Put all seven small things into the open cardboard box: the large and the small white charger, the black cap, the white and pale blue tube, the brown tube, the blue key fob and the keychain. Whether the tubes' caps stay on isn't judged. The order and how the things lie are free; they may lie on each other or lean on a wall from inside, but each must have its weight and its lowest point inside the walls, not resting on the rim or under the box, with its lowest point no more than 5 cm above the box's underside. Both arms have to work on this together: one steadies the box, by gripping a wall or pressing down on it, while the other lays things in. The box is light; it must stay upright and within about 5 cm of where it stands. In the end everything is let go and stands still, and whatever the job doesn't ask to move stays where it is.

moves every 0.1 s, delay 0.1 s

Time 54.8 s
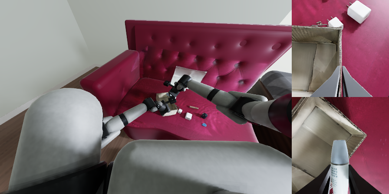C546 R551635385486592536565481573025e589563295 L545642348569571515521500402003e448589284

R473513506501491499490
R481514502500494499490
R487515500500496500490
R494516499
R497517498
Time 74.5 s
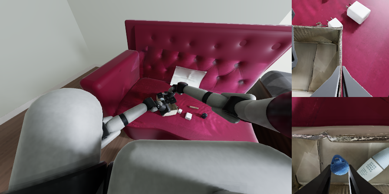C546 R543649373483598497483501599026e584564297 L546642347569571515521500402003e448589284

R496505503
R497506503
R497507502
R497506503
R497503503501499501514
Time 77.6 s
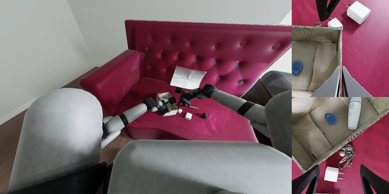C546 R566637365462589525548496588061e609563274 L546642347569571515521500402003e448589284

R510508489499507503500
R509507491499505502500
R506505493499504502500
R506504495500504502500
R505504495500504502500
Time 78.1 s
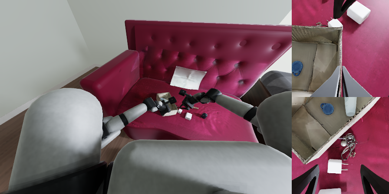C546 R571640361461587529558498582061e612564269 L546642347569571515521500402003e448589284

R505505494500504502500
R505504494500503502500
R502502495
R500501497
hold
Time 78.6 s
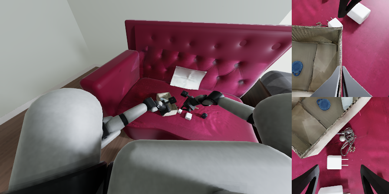C546 R574642359461586532562499579061e613564267 L546642347569571515521500402003e448589284

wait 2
R498512498
R497525497
R498532496
R497530496
R497521498
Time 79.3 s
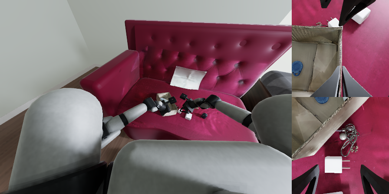C546 R574650359461586532562499579061e611569267 L546642347569571515521500402003e448589284

R498515499
R498508499499500500460
R498505498499500500460
R498502498499500500460
R499502498499500500460
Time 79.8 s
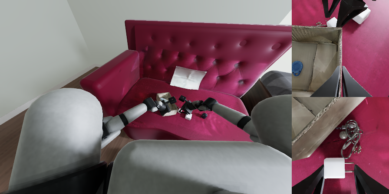C546 R573654360461586533562498578043e609572267 L546642347569571515521500402003e448589284

R498502498499499500460
R498502498499499500460
R498495499
R499487499
R499469498
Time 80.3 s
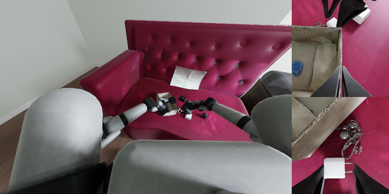C546 R573654359460586532562499579043e610571267 L546642347569571515521500402003e448589284

R502454500
R505466504
R507485505
R504500499
R501503496
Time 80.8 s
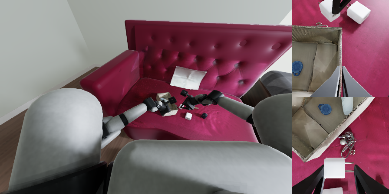C546 R572640360460586533561498579043e613565266 L546642347569571515521500402003e448589284

R502501498
R502500500
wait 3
R494494503501496499490
R487488507502492498490
R478482515503486496490
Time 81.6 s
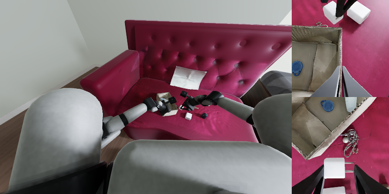C546 R572642359460587530559499581043e613564267 L546642347569571515521500402003e448589284

R471475523505483496490
R469478528506482497490
R471484529505482497490
R471491530504482496490
R473494532505483496490
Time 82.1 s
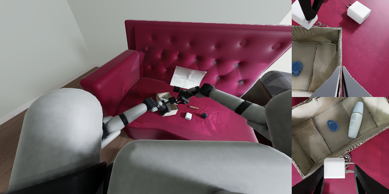C546 R562635368460588524536491593043e608564276 L545642348569571515521500402003e448589284

R480494523504489498490
R476495515503488499490
R472498513503484497490
R465498509504482496490
R460495504505481496490
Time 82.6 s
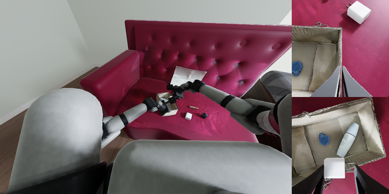C546 R551635378461590518509484598043e598565286 L546642348569571515521500402003e448589284

R464500500504481496490
R471505499504483496490
R481518498502490498490
R487525498501496499490
R492523500
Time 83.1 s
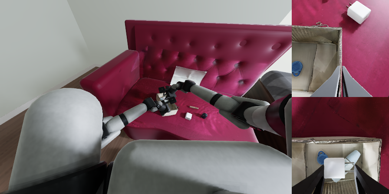C546 R538638379463592514484479596043e591567291 L546642348569571515521500402003e448589284

R493520498
R494515500
R495513501
R495511500
R495506501
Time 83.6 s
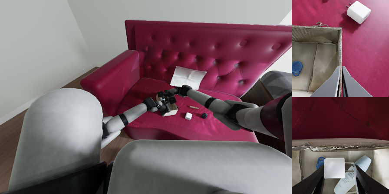C546 R538648378464592513484479596043e587571292 L546642348569571515521500402003e448589284

R496504502
R497504502
R497506501
R496507501
R496505501
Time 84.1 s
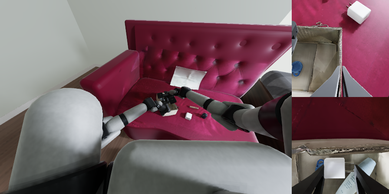C546 R537651378463592514484479596043e586572292 L546642348569571515521500402003e448589284

R496502501500499501514
R497502500500500501510
R497502499500500500509
R497501499
R497499500
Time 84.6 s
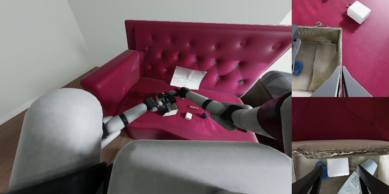C546 R537652379463592514484479596051e585573292 L546642348569571515521500402003e448589284

R498499501
R498499500
hold
hold
hold
hold
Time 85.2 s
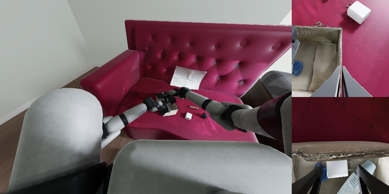C546 R536652379463592514483479596051e585572292 L546642348569571515521500402003e448589284

R501486500
R501471500
R502455500
R505443503
R505438503
R504439502
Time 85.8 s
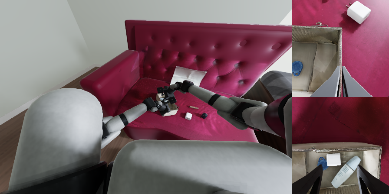C546 R535637378462591514484479596051e591567291 L546642348569571515521500402003e448589284

R505441499
R505442499
R517457493500495498500
R526472487499490496500
R529485484498490496500
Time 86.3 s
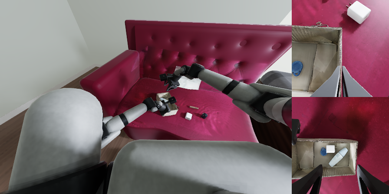C546 R538607377463592513478478595051e599553290 L546642348569571515521500402003e448589284

R530495482498490496500
R530498479498488495500
R532499480498488495500
R532501479498488496508
R532503478498488496508
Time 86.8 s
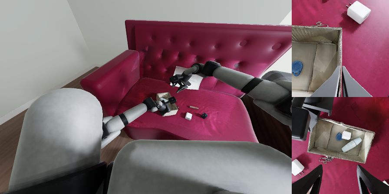C546 R552605367469595503457483589053e607547283 L546642347569571515521500402003e448589284

R533504478498489495500
R529512480498489495500
R526520482498490496500
R526527483498490496500e503498494
R520518489498495497500e502496497
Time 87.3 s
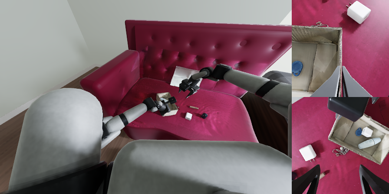C546 R565610357475597496439488578058e611545278 L546642347569571515521500402003e448589284

R517518491499496497500
R516519493501493498500
R520528489499493498500
R516524490498496498500
R513522490499495498500
